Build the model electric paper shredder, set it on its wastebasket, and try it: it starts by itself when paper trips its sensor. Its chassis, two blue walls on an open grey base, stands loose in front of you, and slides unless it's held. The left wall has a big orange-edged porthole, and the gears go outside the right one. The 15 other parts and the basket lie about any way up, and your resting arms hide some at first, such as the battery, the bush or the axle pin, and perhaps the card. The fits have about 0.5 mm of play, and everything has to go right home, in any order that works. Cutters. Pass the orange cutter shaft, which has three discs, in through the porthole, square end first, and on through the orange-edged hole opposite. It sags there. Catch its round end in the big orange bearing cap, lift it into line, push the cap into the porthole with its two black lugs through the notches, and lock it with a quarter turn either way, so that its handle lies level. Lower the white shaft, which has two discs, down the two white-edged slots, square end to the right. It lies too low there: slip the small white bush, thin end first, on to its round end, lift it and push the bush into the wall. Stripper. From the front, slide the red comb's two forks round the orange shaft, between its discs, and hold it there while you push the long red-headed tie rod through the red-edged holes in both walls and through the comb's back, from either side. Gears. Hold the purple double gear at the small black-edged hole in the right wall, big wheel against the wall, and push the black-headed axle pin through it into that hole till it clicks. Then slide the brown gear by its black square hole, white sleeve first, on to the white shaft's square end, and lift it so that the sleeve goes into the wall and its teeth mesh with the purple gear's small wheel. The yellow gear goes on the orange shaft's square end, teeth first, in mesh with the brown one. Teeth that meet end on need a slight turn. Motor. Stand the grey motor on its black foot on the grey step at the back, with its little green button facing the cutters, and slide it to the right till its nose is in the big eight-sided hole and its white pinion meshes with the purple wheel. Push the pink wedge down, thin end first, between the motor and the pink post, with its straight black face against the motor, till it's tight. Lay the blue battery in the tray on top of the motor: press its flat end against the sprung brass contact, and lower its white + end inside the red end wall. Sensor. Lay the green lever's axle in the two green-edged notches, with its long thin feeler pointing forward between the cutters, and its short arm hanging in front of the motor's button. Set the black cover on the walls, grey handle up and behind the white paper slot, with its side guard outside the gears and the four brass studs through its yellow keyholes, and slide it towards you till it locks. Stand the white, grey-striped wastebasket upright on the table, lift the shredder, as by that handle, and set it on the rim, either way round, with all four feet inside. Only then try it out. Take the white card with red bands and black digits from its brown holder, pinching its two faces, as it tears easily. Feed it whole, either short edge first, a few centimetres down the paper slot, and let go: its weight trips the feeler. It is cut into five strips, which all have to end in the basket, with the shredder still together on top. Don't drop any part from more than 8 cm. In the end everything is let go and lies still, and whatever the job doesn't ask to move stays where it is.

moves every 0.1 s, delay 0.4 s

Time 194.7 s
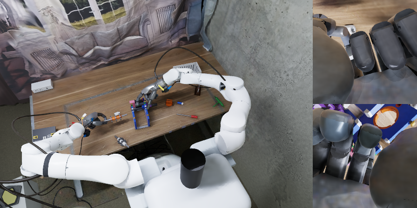C557 R481773425486568428560448439093e593700403 L422788406566575502454539580012e396676310

L518504504e500506502
L517500504e500504498
L515499504
L510499502
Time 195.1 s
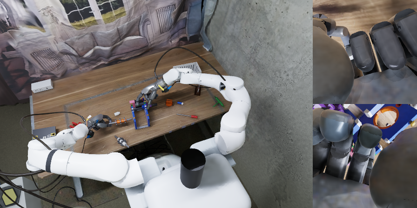C557 R481773425486568428560448439093e593700403 L428794406566575496460540583012e396681314

L509499502
L509499503
L510498504
L510498504
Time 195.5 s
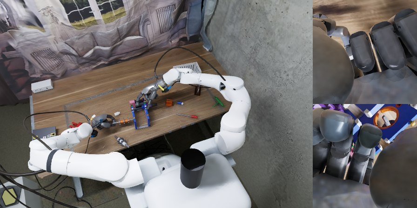C557 R481773425486568428560448439093e593700403 L433794407566575495461539583012e397682315

L510498503
L507498503
L504498502
L502498502
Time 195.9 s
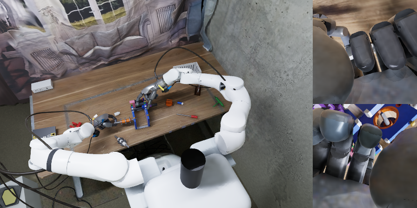C557 R481773425486568428560448439093e593700403 L436794407566575495461540583012e397682315

L502498502
L502498502
L502498502
L501499502
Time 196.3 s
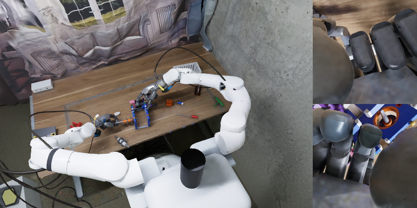C557 R481773425486568428560448439093e593700403 L437794407566575495461540583012e397681316

hold
hold
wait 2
R503499500498507502460
R507498499495514503460
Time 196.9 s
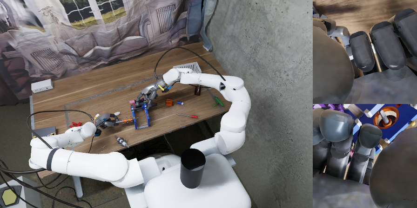C557 R481773425486568428560448439093e594700403 L438793408566575495461539583012e397681316

R510499498494517504460
R507498495494516505460
R506499495494516505462
R507500496493516504486
R507501496493517504500
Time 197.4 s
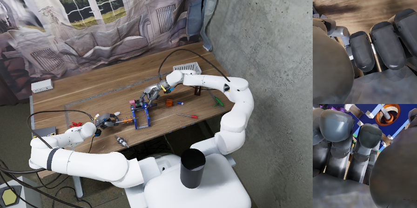C557 R484772426472564428551447432039e601700400 L437794408566575495461539583012e397681316

R506501496494517504500
R506502495494516505500
R506503495494516505500
R506505496494517504500
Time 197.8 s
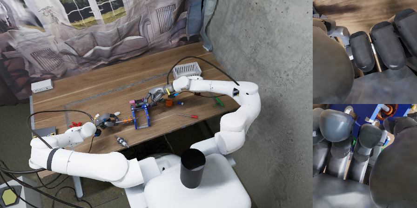C557 R486771426451555433537443427000e611701394 L437794408566575495461539583012e397681316

R506506495494517504500
R505508495493516504500
R505509495493516505500
R504509496494517505500
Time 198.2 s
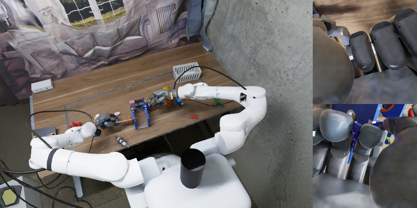C557 R489772426432546443523439424000e618701389 L437794408566575495461539583012e397681316

R505511495493517504500
R504513494493517505500
R503513495494517505500e502517490
R502516494493516504500
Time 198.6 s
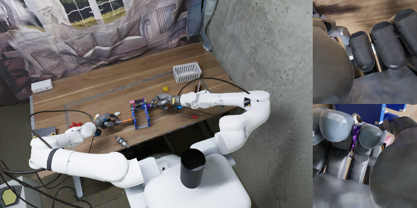C557 R491775426417537458508434425000e621704384 L437794408566575496461539583012e397681316

R500515494493516505500
R499513495494516505500
R499513494494513504500
R498511494495510503500
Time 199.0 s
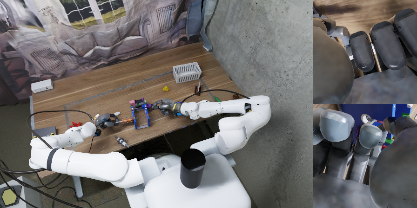C557 R493780425407529477495428431000e622709381 L437794408566575496461539583012e397681316

R499507497497506502500
R496504498498503501500
R495503499499503500500
R492502498499503501500
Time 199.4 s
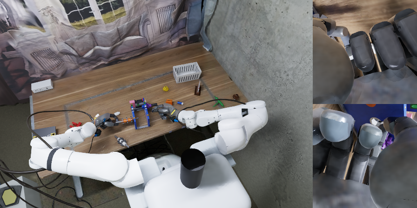C557 R492784424403522493487423438000e621715379 L437794408566575496461539583012e397681316

R493502498
R496502499
hold
hold
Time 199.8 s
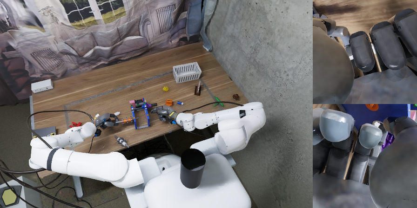C557 R491785423402521496485421440000e619718379 L437794408566575496461539583012e397681316

hold
R497500500 L502500500500500499491
R494501499 L504500501500500497491
R494501499 L504501501
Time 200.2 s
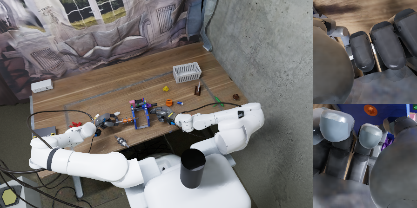C557 R490785423402521497485421440000e618719380 L437794408566575496461539583012e397682316

R495501499 L502502500
R496501499
R497500499
hold
hold
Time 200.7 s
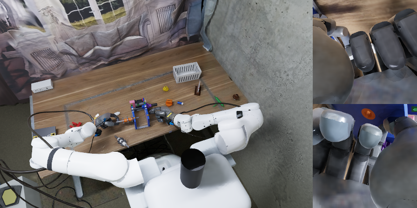C557 R488786423402520497485421441000e616720380 L439794408568573496462540583012e397682317

hold
hold
L500501499
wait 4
L502500500
L503500501500501499491
L506500501
L507500502
L507500502
L509499502
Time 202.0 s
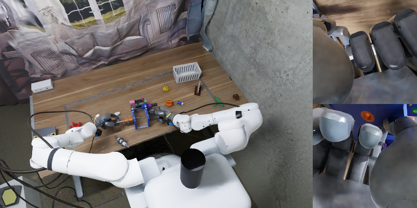C557 R487785422402521497485421441000e616720380 L439794408568573495463540583011e397683317

L509499502
L511499502
L500500500500500500492
L500500500
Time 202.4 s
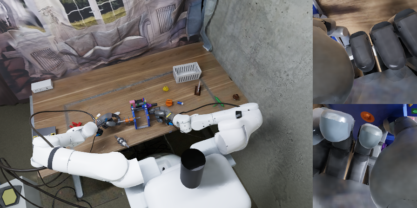C557 R487786423402521497485421441000e616720380 L441794409568573495462541583011e397683318

R499499498
R499499498
R499500499
L503500501
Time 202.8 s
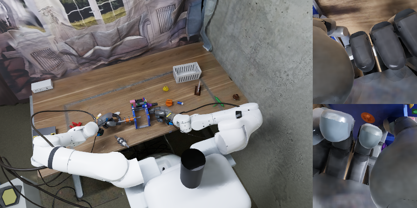C557 R487786423402521498485421441000e616720380 L441794409568573495462540583011e397683318

L505500502
L508500502
L508500502
L508500502
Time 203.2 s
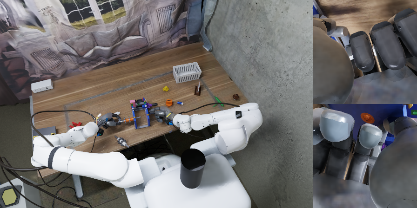C557 R487785422402521497485421441000e616720380 L441794409568573495462541583011e398683318

L507500502
L507500502
L508499501
L509499501
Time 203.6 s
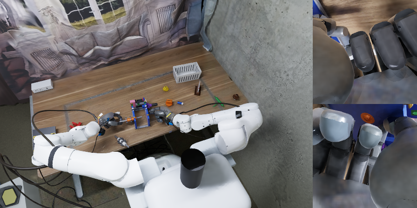C557 R487786422402521497485421441000e616720380 L444794410568573495462541583011e398683319

L509499502
L508499503
L508500502
L500500500
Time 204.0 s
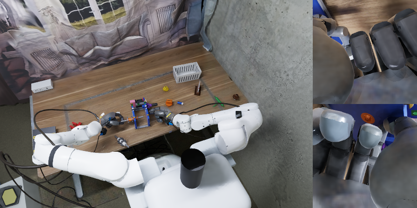C557 R487786422402521497485421441000e616720380 L446795410568573495462541583011e398683320

L500500500
hold
hold
hold
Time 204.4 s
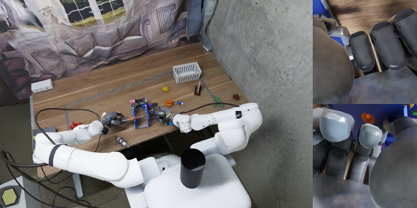C557 R487786423402521497485421441000e616720380 L447794411568573496462540583011e398683321

hold
L499499500500501501492
L498498499
L497497499500502502492
L496498498499503502492
L497498499
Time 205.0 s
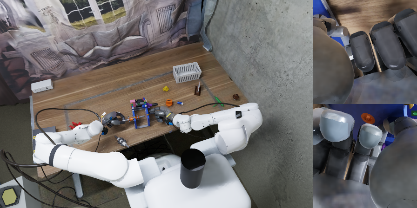C557 R487786423402521497485421441000e616720380 L447794411568573495463540583011e398682321

L498499501
L502500500
L504501500
L506500501
